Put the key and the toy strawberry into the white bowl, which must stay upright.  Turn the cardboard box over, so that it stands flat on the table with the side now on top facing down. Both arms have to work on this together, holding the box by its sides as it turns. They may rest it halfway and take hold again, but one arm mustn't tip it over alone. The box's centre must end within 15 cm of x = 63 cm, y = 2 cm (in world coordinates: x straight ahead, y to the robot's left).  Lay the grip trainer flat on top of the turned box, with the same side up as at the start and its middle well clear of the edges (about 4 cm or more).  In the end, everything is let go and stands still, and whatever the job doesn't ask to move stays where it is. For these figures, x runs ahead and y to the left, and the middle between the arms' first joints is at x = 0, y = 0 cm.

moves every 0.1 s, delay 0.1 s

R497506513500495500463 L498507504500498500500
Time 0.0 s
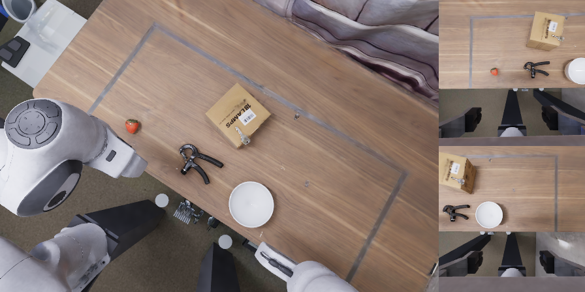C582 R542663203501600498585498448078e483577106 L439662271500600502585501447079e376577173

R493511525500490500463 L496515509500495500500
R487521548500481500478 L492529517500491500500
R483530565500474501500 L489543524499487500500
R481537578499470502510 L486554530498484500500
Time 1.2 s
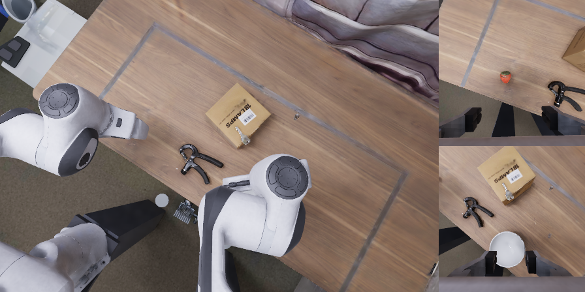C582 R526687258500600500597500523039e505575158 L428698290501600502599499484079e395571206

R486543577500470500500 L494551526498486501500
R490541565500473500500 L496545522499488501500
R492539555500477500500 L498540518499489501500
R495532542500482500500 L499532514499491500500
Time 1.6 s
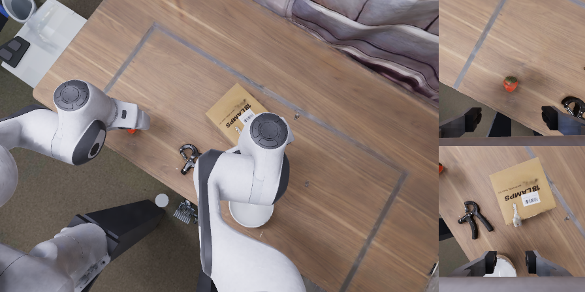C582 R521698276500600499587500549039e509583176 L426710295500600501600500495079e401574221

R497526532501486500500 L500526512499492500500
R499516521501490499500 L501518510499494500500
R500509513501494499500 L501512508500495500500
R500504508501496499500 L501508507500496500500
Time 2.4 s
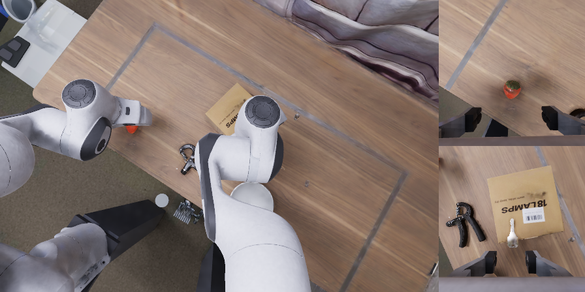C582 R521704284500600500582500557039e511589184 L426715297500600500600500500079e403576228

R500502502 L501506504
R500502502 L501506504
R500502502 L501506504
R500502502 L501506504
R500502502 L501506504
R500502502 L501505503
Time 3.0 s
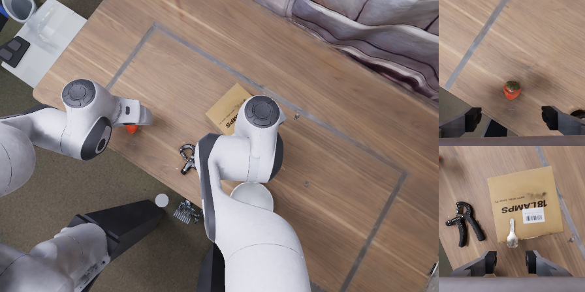C582 R521704284500600500581500559039e511590185 L426716297500600500600500501079e404576228

R500502501 L501504502
L501502502
hold
hold
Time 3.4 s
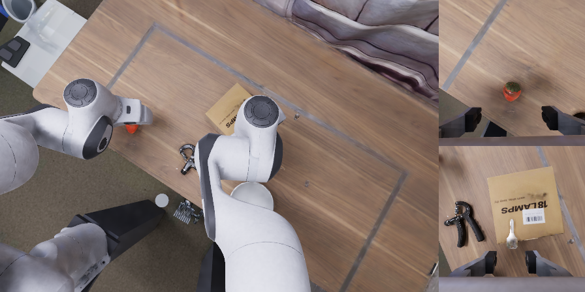C582 R521705285501600500581500559039e511590185 L426717298500600500600500502079e404577230

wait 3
R500509500 L500511501500500500500
R500519500 L500523502500499500500
R500526500 L500533503
R500529499 L500538503
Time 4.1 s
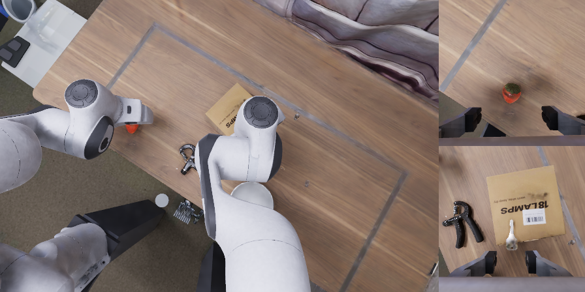C582 R521708285500600500580499559039e512591186 L426720298500600501600500503079e406579233

R501526499 L500536504499499501500
R501520500 L500531504
R502514500 L501525504
R503510501 L501519503
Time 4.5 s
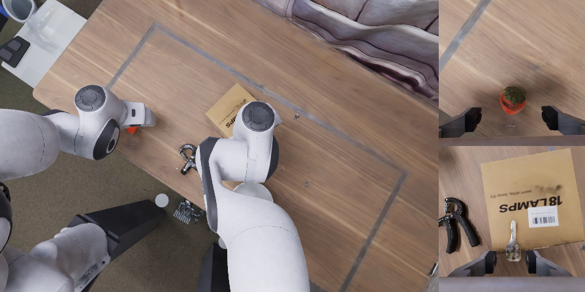C582 R520715284500600500580500560039e512594189 L426730298499600500600501504079e409584241

R503507501 L502514503
R503506501 L501510502
R503507500 L501509502
R503508500 L500509502
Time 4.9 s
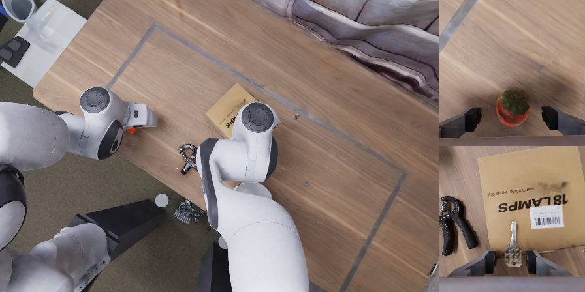C582 R520717285500600500580500560039e513595190 L426734299499600499600501504079e411587246

R503509500 L500509502
R503508500 L500508502
R503506500 L501505502
R503506500 L501503502
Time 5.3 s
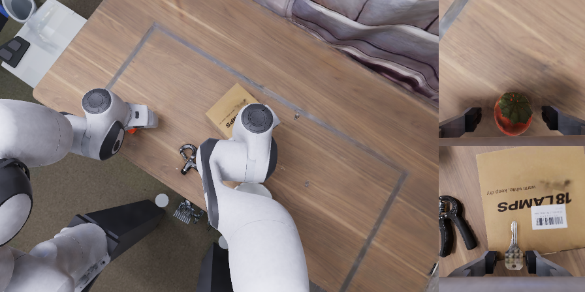C582 R520718285500600500580500560039e513596191 L426737299499600499600501505079e411588247

R503506500 L501501502
R503506500
R503506500
R503506500
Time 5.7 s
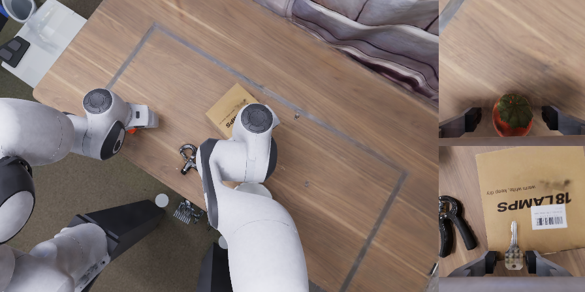C582 R520718285500600500580500560039e513596191 L426737299499600499600501505079e411589248

R503506500
R503506500
R503506500
R503506500
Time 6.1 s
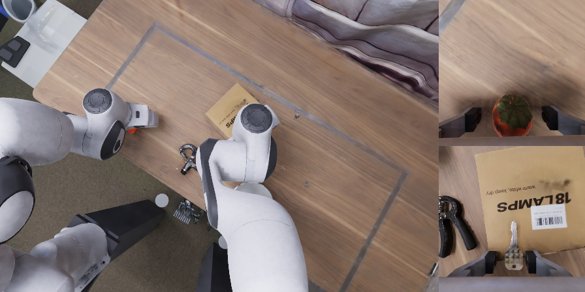C582 R520718285500600500580500560039e513596191 L426737299499600500600501504079e411589248

R503506500
R503506500
R503506500
R503506500500501500495 L500500500500500500495
R503506500500501500495 L500500500500500500495
R503506500499501500494 L500500500500500500494
R500506498499501500494 L500500500500500500494
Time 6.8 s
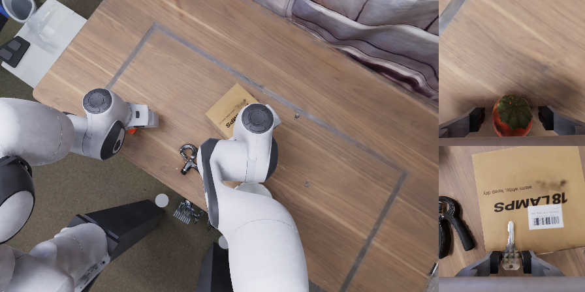C582 R521718285500600501580499560030e513596191 L426737299499600500600501504071e411589248

R501506498499501500494 L500500500500500500494
R500506497498501500494 L500500500500500500494
R499506497498501500494 L500500500500500500494
R499506497498501500495 L500500500500500500494
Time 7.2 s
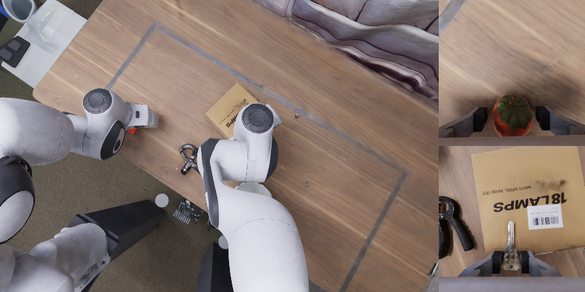C582 R521718285501600501580499560023e513596191 L426737299499600500600501504051e411589248

R499506497498501500495 L500500500500500500494
R499506497498501500507 L500500500500500500494
R499505497 L500500500500500500494
R499505497 L500500500500500500494
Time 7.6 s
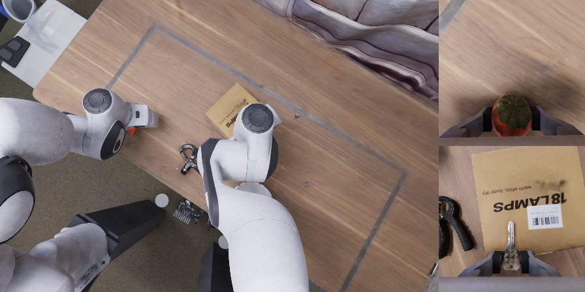C582 R521718285501600501580499560023e513596191 L426737299499600500600501504044e411589248

R499505497 L500500500500500500494
R499505497 L500500500500500500494
R499505497 L500500500500500500494
R499505497 L500500500500500500495
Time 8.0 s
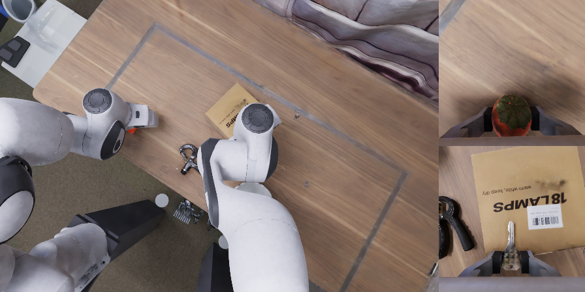C582 R521718285501600501580499560023e513596191 L426737299499600500600501504040e411589248

R499505497 L500500500500500500495
R500492490 L500484500500500500507
R501478484 L500469500
R502466462498510501500 L502442497
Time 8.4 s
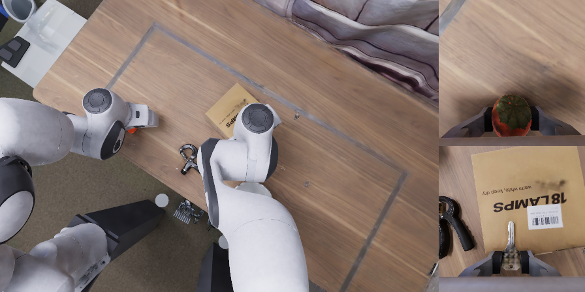C582 R521718285501600501580499560023e513594190 L426736300500600501600500504039e410587245

R504454441498520501500 L504419493
R505460421498532501500 L519412478499496500500
R504469409499540501500 L535414463499493501500
R502481403499544501500 L553437446499488501500
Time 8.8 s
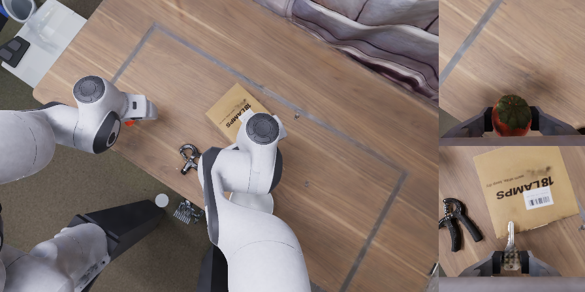C582 R523711273501600500592499539023e511587182 L432716301502600501600498506040e407579232

R501490403500546501500 L564460436499486502500
R500495405500547501500 L569479433498484503500
R499496408501547500500 L568490434498484503500
R498505418501542500500 L567494438498483504500
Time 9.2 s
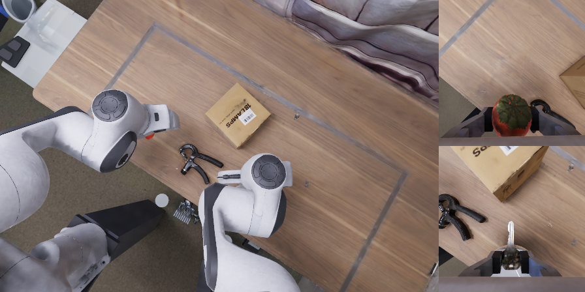C582 R525712249501600498600499494023e509580170 L454707284503600501598497519040e406574218

R497515427502538500500 L565494441499483504500
R496524447502527501500 L561493447499483504500
R495531463501518501500 L558493453499484504500
R496534479501511501500 L549494463499486504500
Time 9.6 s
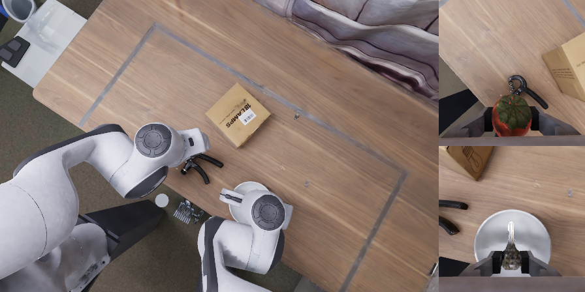C582 R525719232501600500594499465023e508578166 L475705267504600500594497533040e410574215

R497537490500507501500 L542497470499488504500
R498534495500504501500 L530500479499490505500
R498530497500503500500 L521501485500492505500
R499519499 L510501491500494505500
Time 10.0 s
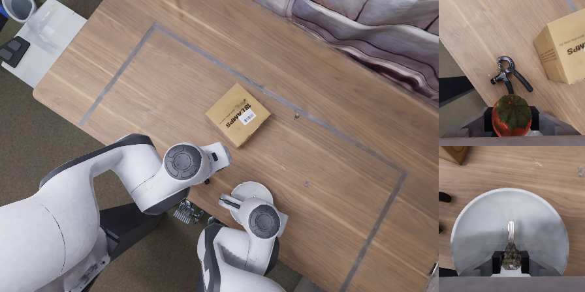C582 R525730229500600500592500462023e510582173 L488704259504600500591497542040e414574214

R500509501 L503501496500496505500
R500502502 L498500498500497505500
R500498502 L496500499500497505500
R500497501 L496499499501498505500
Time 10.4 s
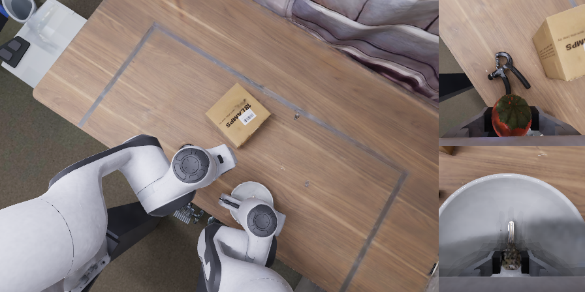C582 R525732230501600500592500461023e511584177 L489705258504600499590497543040e415575215

R500497499 L496499499501498505500
R499498499 L496499499501498505500
R499498498 L496499499500498505500
R499498498 L496499499500498505500
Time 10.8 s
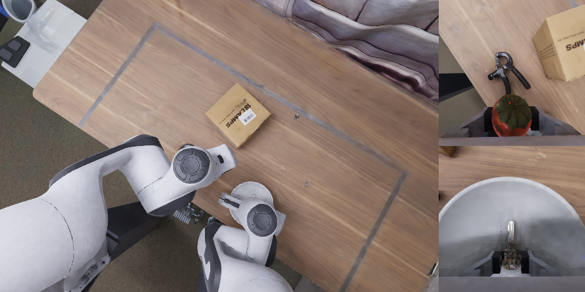C582 R525732230501600500592499461023e511584177 L489705258503600500590497543040e415575215

R500498498 L496499499500498505500
R500498498 L496499499500498504500
R500498498 L496500499500498504500
R500498498 L496500499500498504500
R499498498499501501514 L496500499501498504500
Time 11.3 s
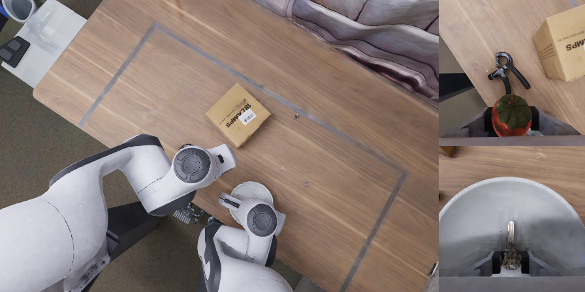C582 R525732230501600500592499460023e511584177 L489705258503600499590497543040e415575215

R499498498499501501512 L496499499501498504500
R499498499499500501509 L496499499501498504500
R499498499 L496499499501498504500
R499498499 L496499499501498504500
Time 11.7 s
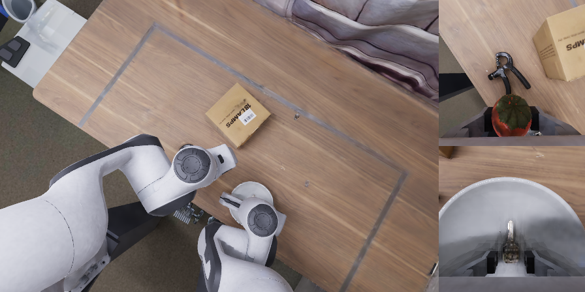C582 R525732230501600500591500459034e511584177 L489705258503600499590497543040e415575215

R499498499 L496499499501498504500
R499498499 L496499499500498504500
R498498499 L497499499500499503500
R502484497499503501500 L498499500
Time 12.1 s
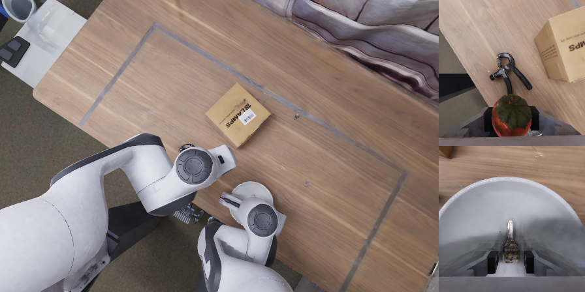C582 R525732230500600500591500459034e511583176 L489705258500600500590500544040e415575215

R506470495500507500500
R514447494501516501500
R521429491502524502500
R529430491505532506500
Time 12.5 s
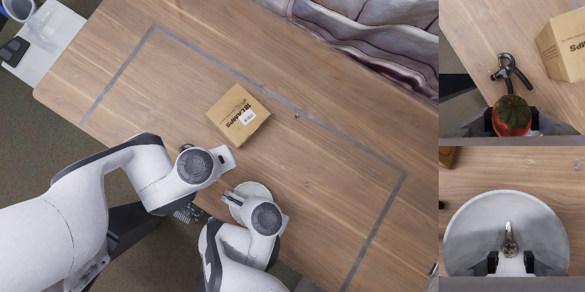C582 R528723231499600499586501449034e509580169 L488705258500600500590500544040e415575215

R533439492507537509500
R535458494508540513500
R536474497507540515500
R537487501506539518500
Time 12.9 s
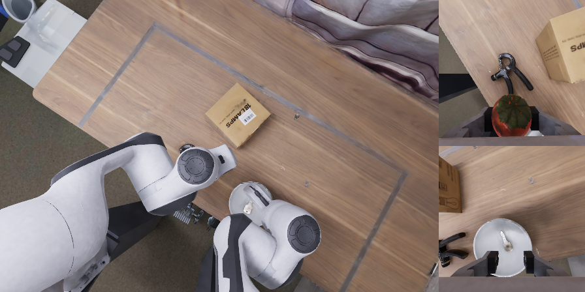C582 R537707231489599510558515420034e508574156 L488705258499600500590501544040e415575215

R539493506505538519500
R541496511504537521500 L512500492500496500500
R542499514502536522500 L523502484500493500500
R542503516501535524500 L544505471500489500500
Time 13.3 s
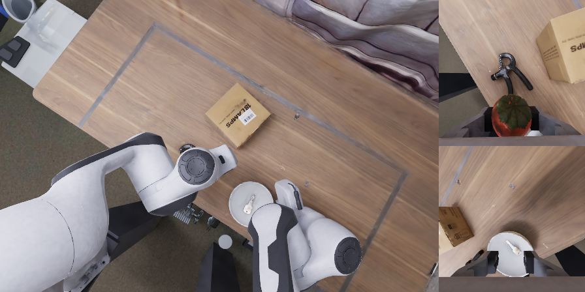C582 R547704232475594523518528406034e511574155 L490704257499600500588500547040e416575215

R542506516499535525500 L561510461500485500500
R541509517498535527500 L573514455499483500500
R539511517497534529500 L578517453498481500500
R537514517496532531500 L573526458498482500500
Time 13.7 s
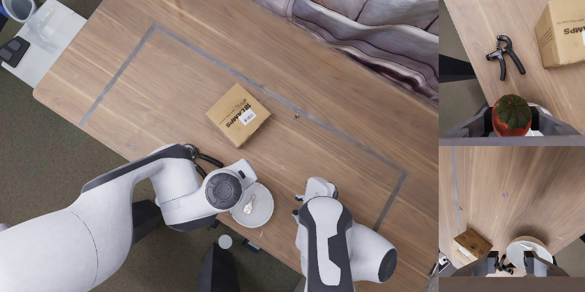C582 R558703236461585536477529407034e518577160 L507705244500600502580499560040e424578215

R535516517495531533500 L566534465498483500500
R531519517495526532500 L549544477498488500500
R527521516496523531500 L534551488498491501500
R521522514496518527500 L521552498499495500500
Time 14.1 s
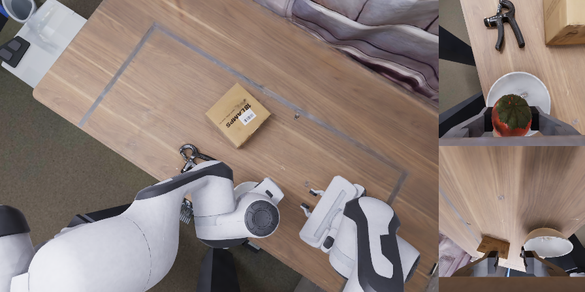C582 R565705241447570548445515418034e526583166 L522713233498600500571501571040e436585217

R517522511496515524500 L514550503499497499500
R513519508496510519500 L511542503500499497500
R511516506497508515500 L510535502500499497500
R508512504497505509500 L510522500500500496500
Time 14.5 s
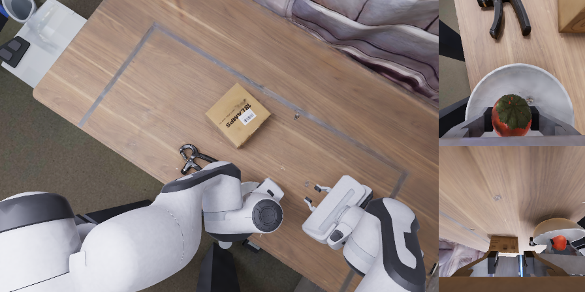C582 R568709244440559554434501425034e533588171 L523726234496600500569502572040e444592220

R506509502498503505500 L510513499499500496500
R504506500498502503500 L509506499499500496500
R503505499498501503500 L508503500500500496500
R503505498498501502500 L508503500500500496500
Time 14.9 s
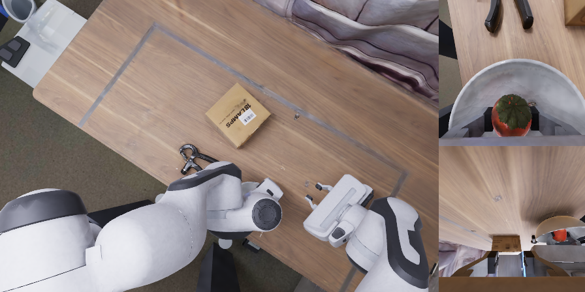C582 R569710245439557555432499426034e535590172 L524728233496600500569502572040e446594221

R503506497498501502500 L507503500500500496500
R503506497497501502500 L507503499499500497500
R503506497497501502500 L506504499499500497500
R503506497497501502500 L506504499499500497500
R503507497498501502500 L506504499499500497500
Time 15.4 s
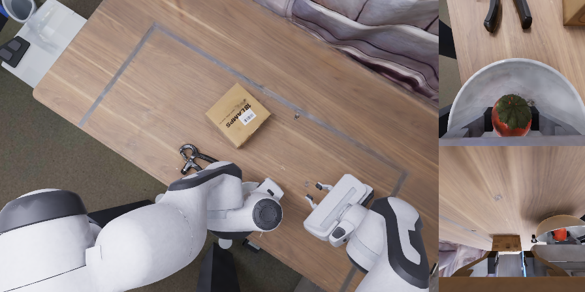C582 R569710245439557555432499427034e535590173 L524728234497600500569502572040e446594221

R503507496 L506504499499500497500
R503506497 L506504499499500497500
R502505497 L505504499499500497500
R502504498 L504503499
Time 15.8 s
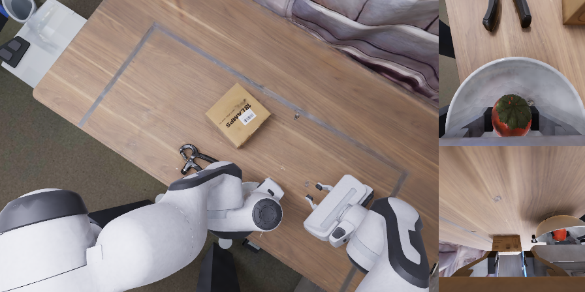C582 R569710245439557555432498427034e536590173 L525729234498600500569501572040e447594221

R502504498 L502502499
R502504498
R502504498
R502504498
R502504498
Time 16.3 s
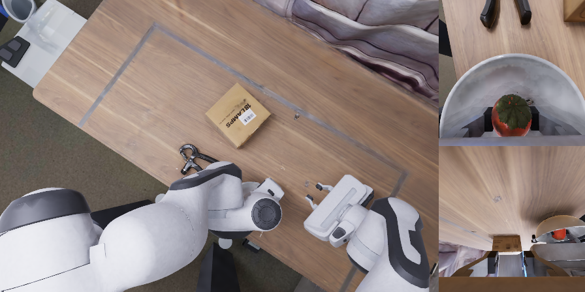C582 R570711245439557555432497427034e536591173 L525729233499600500569501572040e447595221

R501503498
R500502499
hold
hold
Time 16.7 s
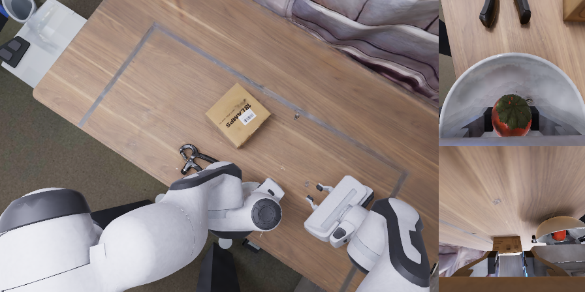C582 R570712244439556555431497428034e537591173 L526729233499600500569500572040e447595221

hold
hold
hold
hold
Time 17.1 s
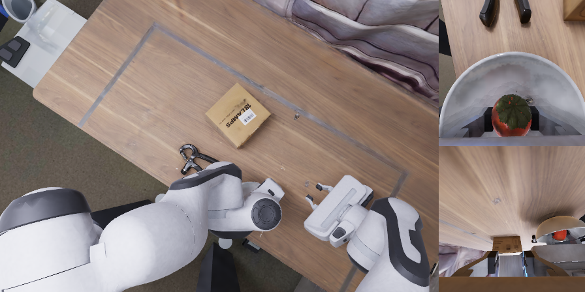C582 R570712244439556555431496427034e537591173 L526729233499600500569501573040e447595221

hold
hold
R500499499499500499540 L500500500500500500517
R500499500500500500540 L500500500500500500517
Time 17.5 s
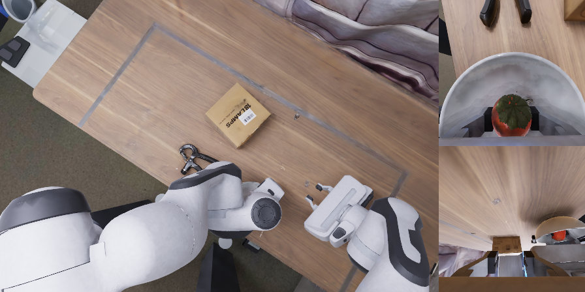C582 R570712244438557555432496427048e537591173 L526729233499600500568501573044e447595222

R500499500500500500530 L500500500500500500512
R500499500500500500508
hold
hold
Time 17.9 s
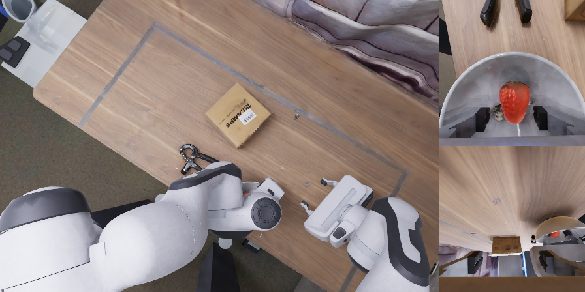C582 R570712244438557555432496427077e537591173 L526729233499600499568501573057e447595222

hold
L496486502
L493471505
R496501505 L484448514500500499500
R492503509 L475429523499500499500
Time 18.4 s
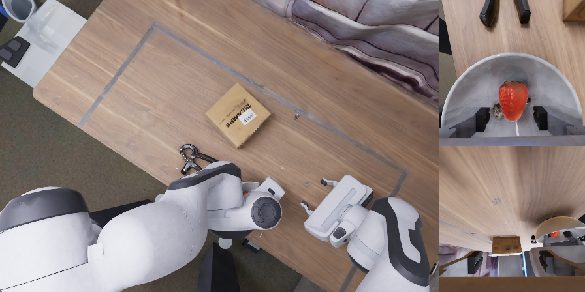C582 R570712244438557555432496427077e537591173 L527726234501600499568500573057e444592222

R485507518 L462431542496499498500
R480510525 L452441557493499496500
R475515533 L447462570490499494500
R472520539 L445480575489499493500
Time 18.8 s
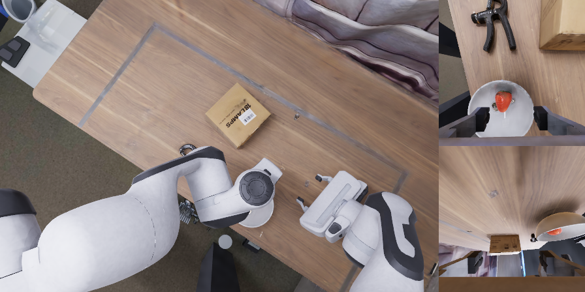C582 R564712249437555554433496426077e536592175 L520708250509599493567500574057e432585223

R470522542499502498500 L448491575488500493500
R470523543499502498500 L453495572487500492500
R471523542499502498500 L459494570486501492500
R472523542500503498500 L465493570485501491500
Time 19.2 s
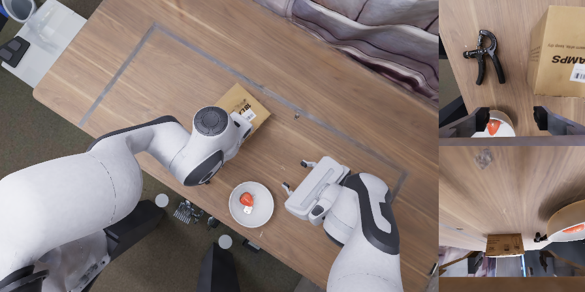C582 R554716261436556553434495425077e534595180 L504707276518597482565502576057e423583231

R472523541500503498500 L470494572484501490500
R473523541500503498500 L472496575484501490500
R474523539499502498500 L473498577484501489500
R476522537499502498500 L473499579484501489500
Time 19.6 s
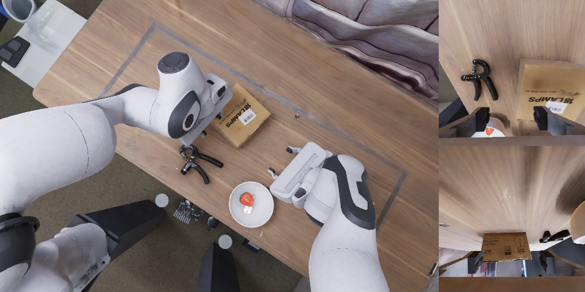C582 R545721272436556554433496426077e532599186 L492705299528591470565505576057e418587242

R479521534499503498500 L481513576480501486500
R481519532500503498500 L490526574476501483500
R484518528500503498500 L510545552474501481500
R485517525499503498500 L525560533474501481500
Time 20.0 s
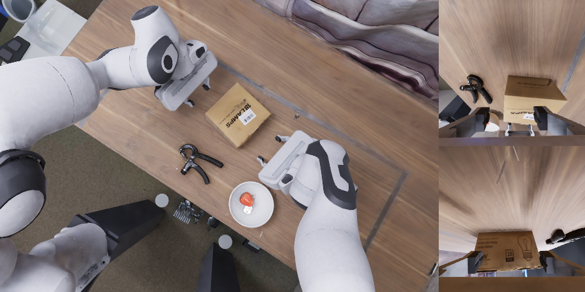C582 R538724281437556554433496426077e531603191 L485708320542579455565509576057e415599257

R488516522499503498500 L535561513477501484500
R490514519499503498500 L538554503480502486500
R492513516 L533537500485502489500
R494511513 L524522502488502491500
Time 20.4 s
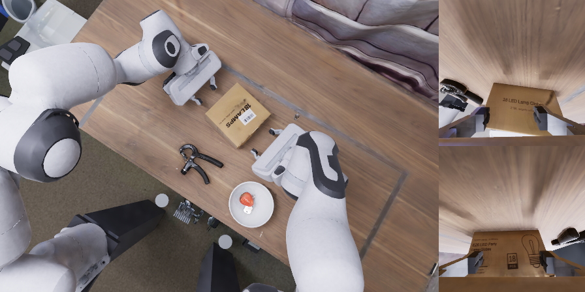C582 R534727286437556554433496426077e530606194 L494727321553562442566514574057e415619271

R497510509 L514508504492502495500
R499509506 L507499505495502497500
R500508504 L503494504497502499500
R500507503 L502492502497502499500
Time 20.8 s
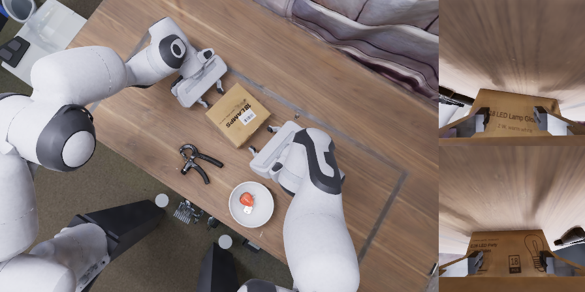C582 R533727288437556554433496426077e529607195 L497731322556557439566514574057e417627274

R500507503 L501492500497503500500
R499506502 L501493499497503500500
R499505502 L501494499497502500500
R499505501 L500495499497502500500
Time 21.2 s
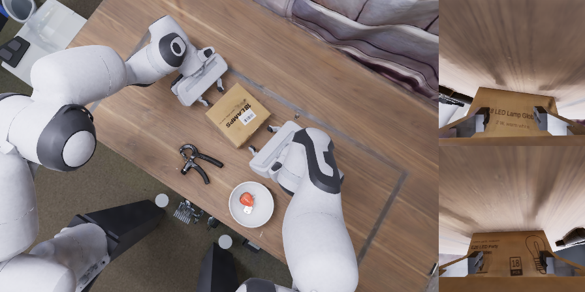C582 R533728288438556554432496427077e529608195 L497730322556557439566514574057e417628274

R500505501 L500495498497502500500
R500505501 L500495498497502500500
R500505501 L500495498497502500500
R500505501 L500495498497502500500
R500504501 L500495498497502500500
R499504501 L500496499497502500500
R499503501 L500498500
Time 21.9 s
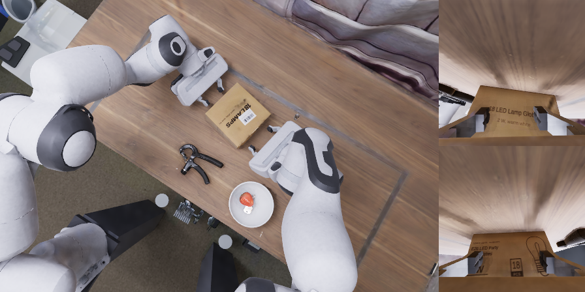C582 R533729288438557555431495427077e529608195 L497729322555555438568514572057e417628274

R500502501
hold
hold
hold
